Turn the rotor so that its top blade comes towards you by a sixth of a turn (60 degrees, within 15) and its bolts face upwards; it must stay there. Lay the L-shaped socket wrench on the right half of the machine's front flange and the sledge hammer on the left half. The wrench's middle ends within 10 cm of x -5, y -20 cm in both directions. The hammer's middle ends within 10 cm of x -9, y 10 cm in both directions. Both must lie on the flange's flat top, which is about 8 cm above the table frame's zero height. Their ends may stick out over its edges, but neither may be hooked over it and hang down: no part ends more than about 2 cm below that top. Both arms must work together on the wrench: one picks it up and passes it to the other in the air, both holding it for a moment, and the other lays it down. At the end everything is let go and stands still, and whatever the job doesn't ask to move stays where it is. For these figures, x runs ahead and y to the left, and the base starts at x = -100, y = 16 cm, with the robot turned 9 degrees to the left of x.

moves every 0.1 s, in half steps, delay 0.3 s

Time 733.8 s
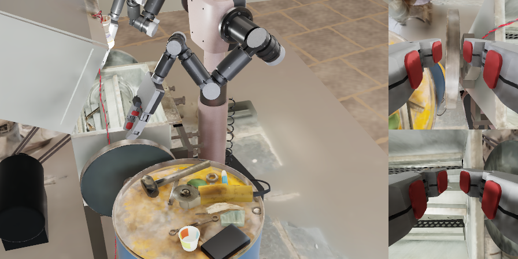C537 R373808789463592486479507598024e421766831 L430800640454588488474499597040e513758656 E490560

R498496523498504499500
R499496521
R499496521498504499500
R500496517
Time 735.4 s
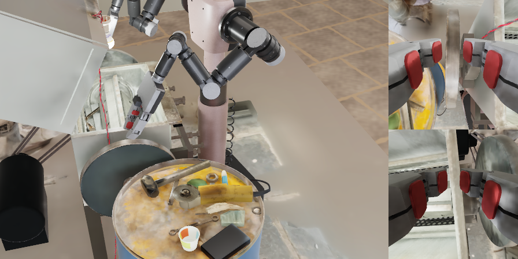C537 R372805802463592485487511598024e421768834 L430800640454588488474499596040e513758656 E490560

R499498504
R499498504e508502488
R501498504e511504487
R501498503
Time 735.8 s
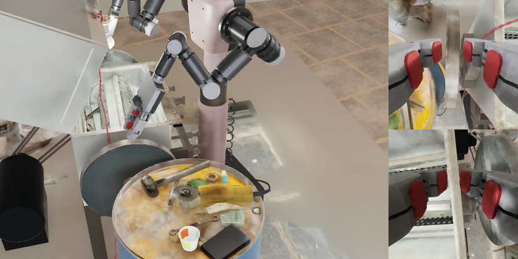C537 R373805803463592485487511599024e421768834 L430800640454588488474499596040e513758656 E490560

R501500504498502499500
R501500504
R499498504
R499498504
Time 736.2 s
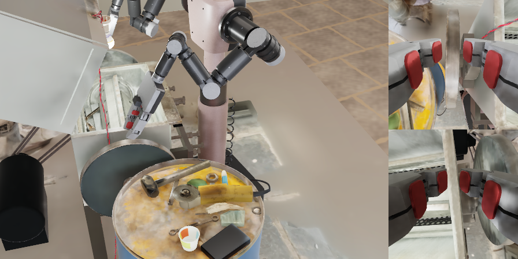C537 R373805804463592485487511599024e422768833 L430800640454588488474499596040e513758656 E490560

R501498504e509502486
R501498504e512502485
hold
hold
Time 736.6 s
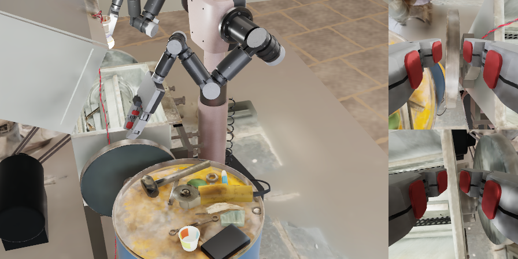C537 R373805805463592485488512599024e422768833 L430800640454588488474499596040e513758656 E490560

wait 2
B500500505
B500500511
B500500516
B500500518
B500500520
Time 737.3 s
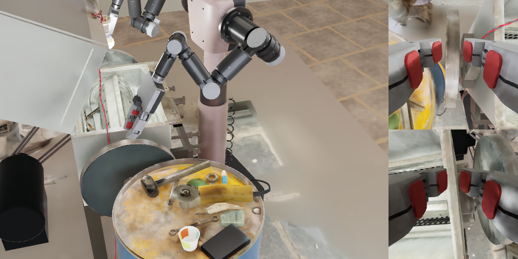C537 R372805806463591485488512599024e423768831 L430800640454588488474499596040e513758656 E490560

B500500520
B500500520
B500500520
B500500520
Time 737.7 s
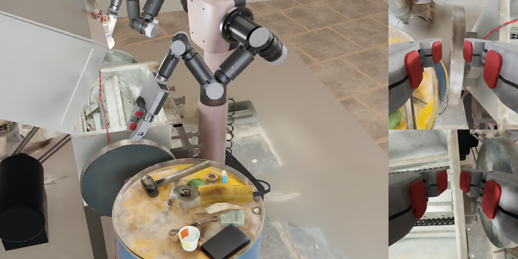C537 R371805801463592483485512598024e421768828 L434800637454588487471499596040e517758656 E490560

B500500520
B500500520
B500500520
B500500521
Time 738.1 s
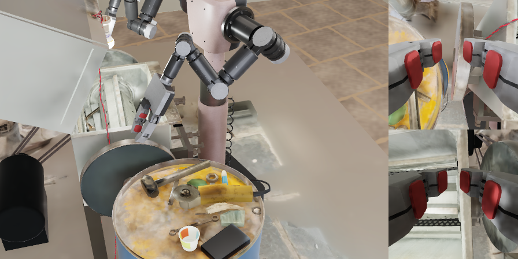C537 R371805795464592482481512598024e419768824 L439800634455588485467499594040e521758656 E490560

B500500521
B500500521
B500500520
B500500520
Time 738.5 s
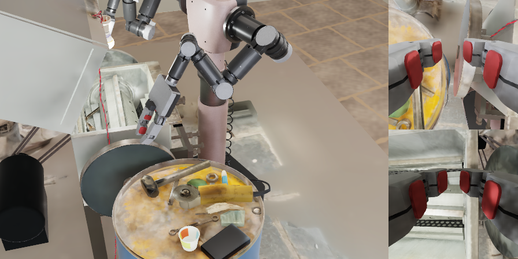C537 R370805790464592481478512597024e418768821 L444800631455588483464499593040e525758656 E490560

B500500520
B500500515
B500500509
hold
